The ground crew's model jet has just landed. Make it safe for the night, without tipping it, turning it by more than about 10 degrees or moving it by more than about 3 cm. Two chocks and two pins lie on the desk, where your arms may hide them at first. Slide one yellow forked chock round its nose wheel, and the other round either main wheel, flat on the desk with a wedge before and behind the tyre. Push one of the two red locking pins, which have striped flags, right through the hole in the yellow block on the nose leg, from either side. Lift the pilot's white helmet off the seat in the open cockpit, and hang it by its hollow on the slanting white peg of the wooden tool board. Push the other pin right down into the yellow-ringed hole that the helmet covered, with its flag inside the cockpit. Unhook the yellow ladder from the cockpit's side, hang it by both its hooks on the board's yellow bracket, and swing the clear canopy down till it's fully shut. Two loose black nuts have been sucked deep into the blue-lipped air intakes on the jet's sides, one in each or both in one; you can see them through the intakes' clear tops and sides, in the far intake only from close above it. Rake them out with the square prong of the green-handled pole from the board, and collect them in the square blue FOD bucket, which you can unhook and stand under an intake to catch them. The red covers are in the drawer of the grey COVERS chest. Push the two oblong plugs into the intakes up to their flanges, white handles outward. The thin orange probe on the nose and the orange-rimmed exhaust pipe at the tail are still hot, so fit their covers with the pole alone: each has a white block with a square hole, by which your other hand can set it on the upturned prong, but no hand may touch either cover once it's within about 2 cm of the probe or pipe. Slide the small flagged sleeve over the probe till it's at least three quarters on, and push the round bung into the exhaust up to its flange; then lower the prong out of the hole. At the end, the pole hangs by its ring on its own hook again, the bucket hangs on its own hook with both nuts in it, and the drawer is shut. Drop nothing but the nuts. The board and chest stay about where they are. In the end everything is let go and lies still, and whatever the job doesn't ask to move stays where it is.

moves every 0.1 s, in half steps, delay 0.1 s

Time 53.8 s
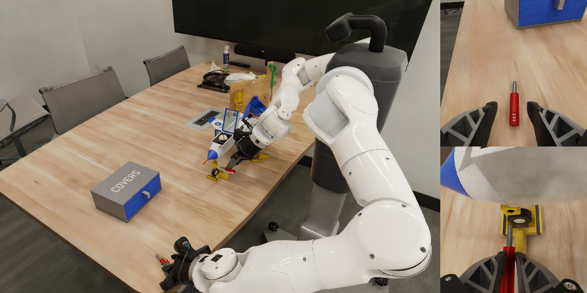C534 R509671463440580504547531583011e579602530 L465675368441558557570500572030e569594324

R489494505
R490494506
R490492503
R490492503
R492494502
R494496501
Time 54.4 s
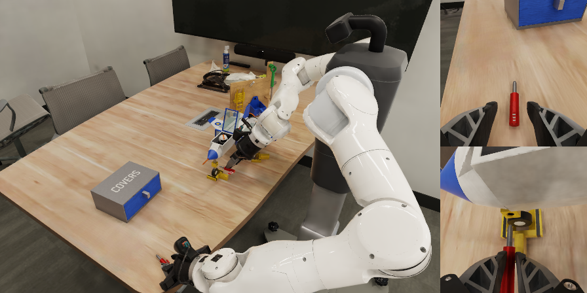C534 R508671464439579505547531583011e579602530 L465675368441558557570500572030e569594324

R497498502
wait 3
R497500502
R496500505
R494500506
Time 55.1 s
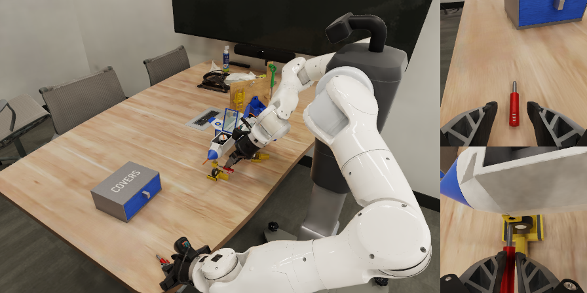C534 R507670464439579505547531583011e579602530 L465675368441558557570500572030e569594324

R494500506
R494500506
R492502507
R491502505
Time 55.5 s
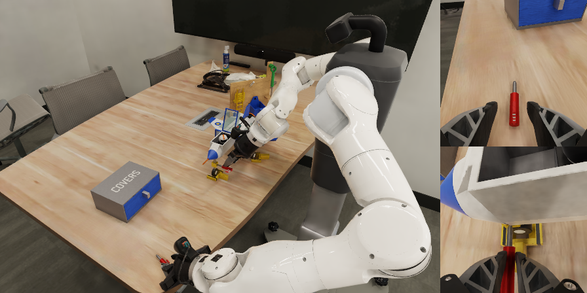C534 R506670465439579505547531583011e579601531 L465675368441558557570500572030e569594324

R490500506
R495500503
hold
hold
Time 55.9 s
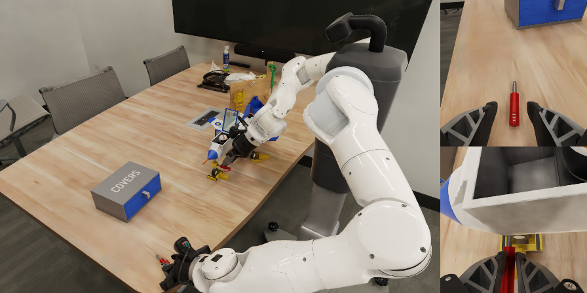C534 R504670466439579505547531583011e579601531 L465675368441558557570500572030e569594324

hold
R495500503
R490500506
R488500507
R488502507
R487502506
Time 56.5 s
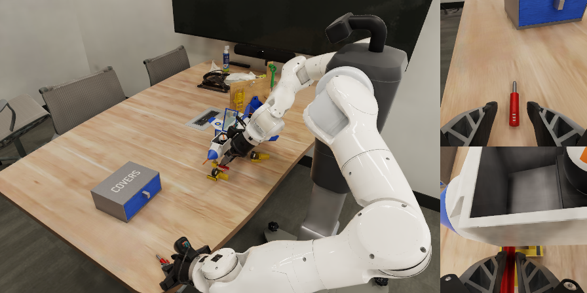C534 R502670467439579505547531583011e579600531 L465675368441558557570500572030e569594324

R487500506
R493500504502500499514
R498500501502500499514
R498500501500500500510
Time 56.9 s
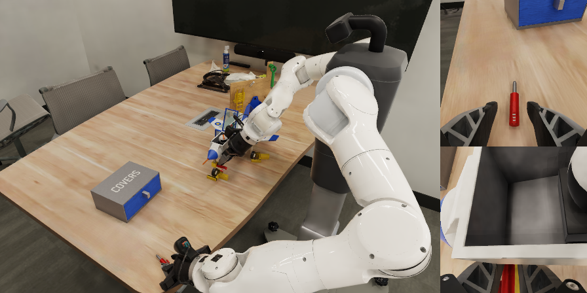C534 R501671468439579505547531583013e579600531 L465675368441558557570500572030e569594324

hold
hold
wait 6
R514484496
R529468494
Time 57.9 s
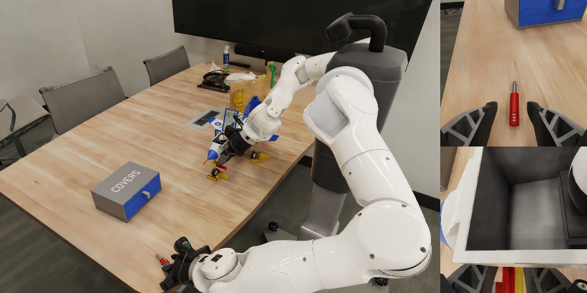C534 R501670469439579505547531583023e579600531 L465675368441558557570500572030e569594324

R534458491
R534458494498500504500
R526468496488498512512
R516480500481494519512
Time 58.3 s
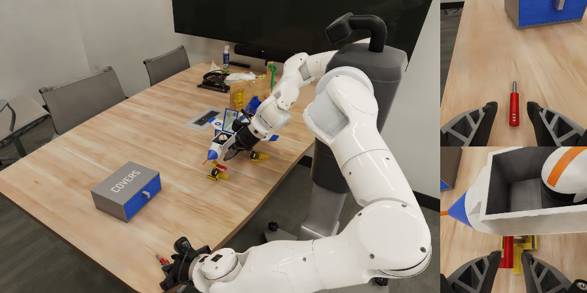C534 R507664468439579505547531582023e581598534 L465675368441558557570500572030e569594324

R518494503477492521506
R518500503476492522500
R523502503477494523500
R525504503478496525500
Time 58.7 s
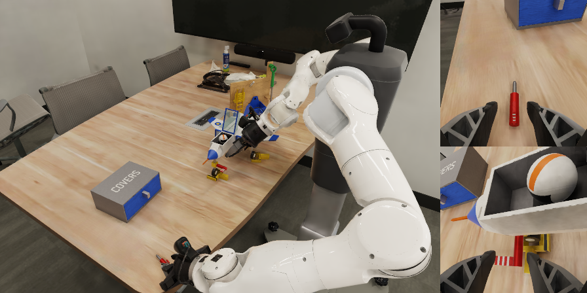C534 R509660468424564488534554577034e598598541 L465675368441558557570500572030e569594324

R537508499480496529500e581518507
R544512499483496529500e577520500
R561524500491498524500
R571526509500502523500
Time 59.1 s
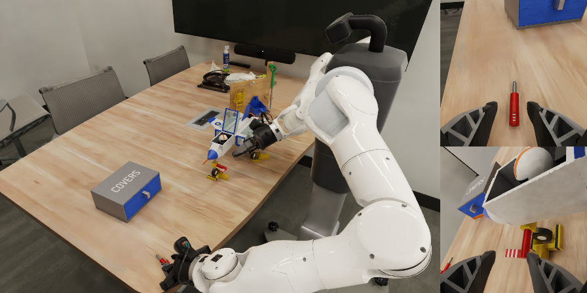C534 R514659468414545477518569570034e612600543 L465675368441558557570500572030e569594324

R562524502500502516500
R558526511505502509500
R562520521512502512500
R569526526513502511500
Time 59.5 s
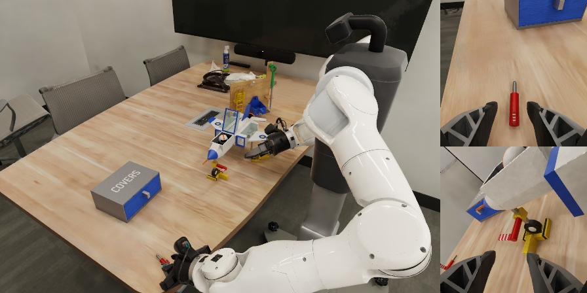C534 R525662470408532479508570571034e621601542 L465675368441558557570500572030e569594324

R545520512507500503500e541502491
R542518519510502501500e544498492
R549512531516504507500
R561524538519504505500
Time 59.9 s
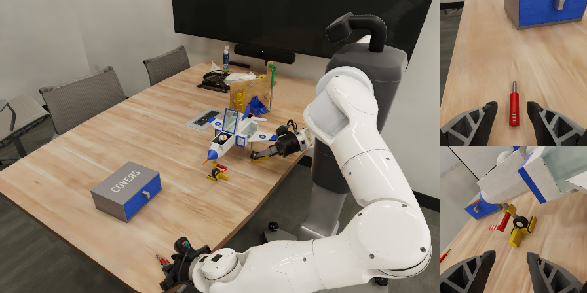C534 R537666476405527483504562578034e631600541 L465675368441558557570500572030e569594324

R539516521513502502500
R536516525514502501500
R544514539521502504500e541484494
R549524543521502499500e542484493
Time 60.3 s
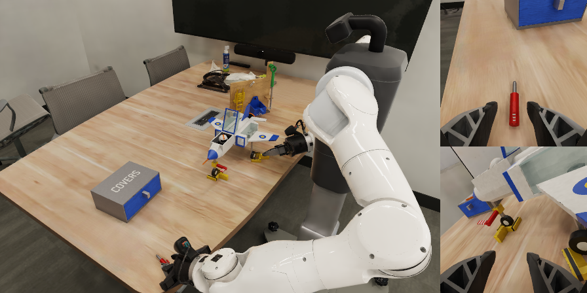C534 R546668482404526488503552586034e636598540 L465675368441558557570500572030e569594324

R543522544525502499500
R537518541528502500500
R529514532521502499500
R521512527521502499500
